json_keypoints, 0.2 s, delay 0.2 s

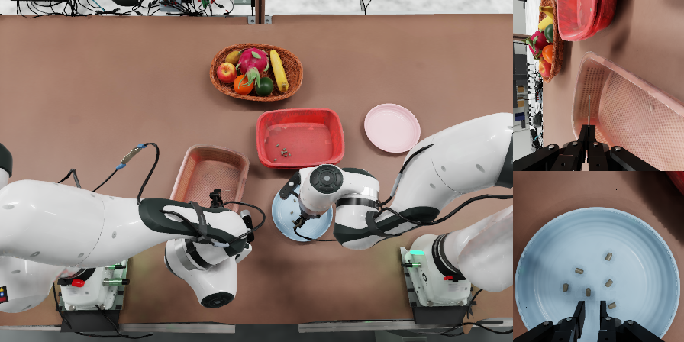R 135 -138 40, 1 -1 -100, 76 -65 1, 21. L 180 139 137, 82 8 -57, -57 -6 -82, 4. Camera -89 23 1049, 35 0 -94, -1 -100 0
{"right": {"points": [133.5, -136.6, 160.0, 119.0, -124.2, 39.7, 150.4, -150.9, 40.2]}, "left": {"points": [81.7, 128.6, 205.8, 172.7, 138.0, 127.2, 186.5, 139.4, 147.2]}}

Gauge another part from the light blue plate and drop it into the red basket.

{"right": {"points": [131.2, -128.6, 155.6, 116.2, -115.5, 35.5, 147.0, -142.9, 35.7]}, "left": {"points": [81.7, 128.6, 205.9, 173.9, 138.1, 129.0, 185.3, 139.3, 145.4]}}
